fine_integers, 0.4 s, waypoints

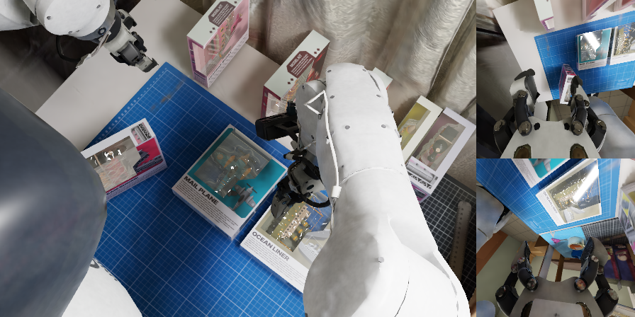R 403 -137 207, -30 -8 -95, 83 -51 -22, 105. L 423 216 312, 30 -7 -95, -25 -97 -1, 63. Camera 154 -188 1092, 26 20 -94, 60 -80 0
40315,-13749,20657,-26171,-15170,4638,10471,42296,21604,31169,30518,-3871,4839,6305

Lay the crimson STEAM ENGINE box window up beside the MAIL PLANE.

43044,-13794,20038,-29606,-8669,1975,10510,42026,20706,32030,31420,-4990,-1080,6228
